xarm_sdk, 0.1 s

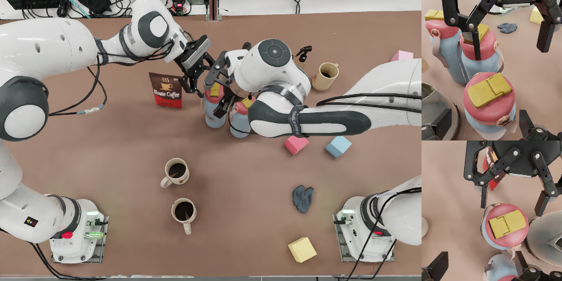R 353 -19 253, 19 30 -94, 88 -47 3, 86. L 426 27 221, -40 -54 -74, -80 60 -1, 85. Camera -89 8 1036, 36 2 -93, -1 -100 -2
right.set_servo_cartesian([352.6, -18.9, 253.3, 178.3, -20.6, 62.8])
right.set_gripper_position(849)
left.set_servo_cartesian([426.3, 27.0, 221.4, -179.1, -42.2, -127.3])
left.set_gripper_position(843)

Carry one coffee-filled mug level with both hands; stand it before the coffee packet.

right.set_servo_cartesian([307.6, -8.1, 251.0, 179.8, -14.9, 73.5])
right.set_gripper_position(848)
left.set_servo_cartesian([440.1, 53.3, 253.1, -179.4, -41.4, -126.9])
left.set_gripper_position(849)
